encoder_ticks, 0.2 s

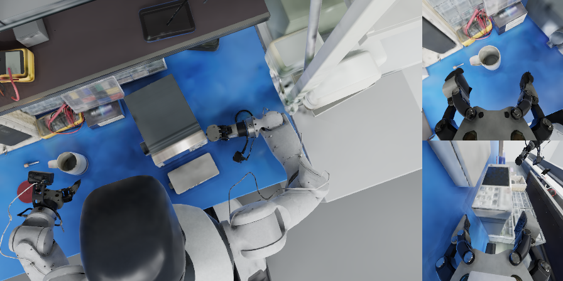R joints -74 -41 60 -65 -135 29 -78, 333 -221 62, 12 99 -12, 1 12 99, 101. L joints 112 -77 -116 -137 55 -31 -64, 338 303 175, 71 -26 -66, -40 -91 -6, 110. Camera 103 -164 1394, 16 -5 -99, -32 -95 -1
1202,1582,2736,1307,515,2379,1155,101,3318,1167,730,487,2672,1695,1317,110

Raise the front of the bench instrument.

1214,1590,2699,1299,520,2384,1178,101,3317,1188,791,470,2693,1687,1287,105
